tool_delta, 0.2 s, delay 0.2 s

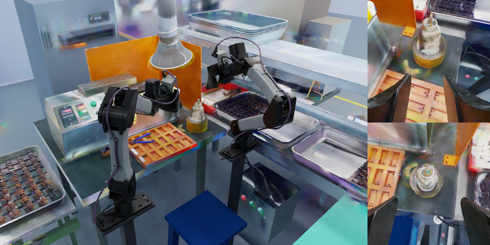R 141 551 1258, -65 48 59, 68 2 73, 85. L -35 616 1175, 57 20 79, 81 -1 -58, 44. Camera 828, 0 52 85, 100 0 0

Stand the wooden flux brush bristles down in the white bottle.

R501496495502499498501 L500500500500500500501
